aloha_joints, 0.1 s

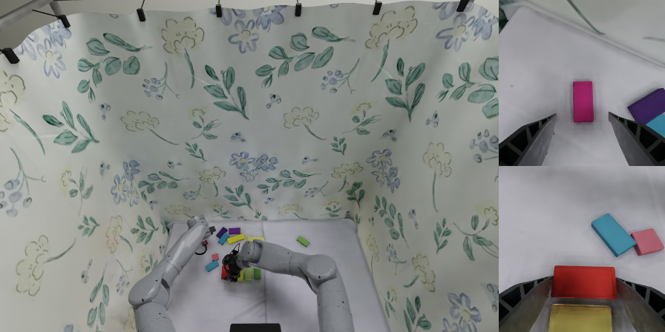R joints -20 -81 -20 -63 55 20 28, 412 147 30, 0 58 -82, 100 -1 0, 60. L joints 33 -55 -22 -62 -124 31 64, 568 268 62, 31 16 -94, 46 -89 0, 55. Camera -40 -7 1254, 68 2 -73, 0 -100 -3
[0.572, -0.965, -0.392, -1.080, -2.169, 0.547, 1.111, 0.71, -0.352, -1.412, -0.344, -1.097, 0.968, 0.346, 0.488, 0.77]

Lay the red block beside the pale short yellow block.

[0.572, -0.965, -0.392, -1.080, -2.169, 0.547, 1.111, 0.69, -0.367, -1.425, -0.353, -1.071, 0.963, 0.332, 0.493, 0.25]
